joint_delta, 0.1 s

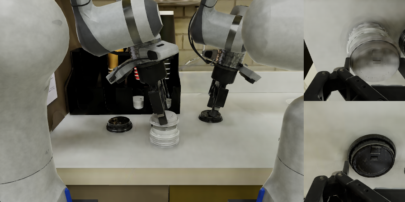R joints -8 16 11 -141 26 156 -108, 476 -181 27, 0 23 -97, -100 9 2, 87. L joints -34 -3 -2 -160 -38 159 93, 321 -11 73, -2 -24 -97, 100 -8 0, 77. Camera -322 14 352, 94 1 -34, 1 -100 -1

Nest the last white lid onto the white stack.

R491503509500519509482501 L496496497494497504498461
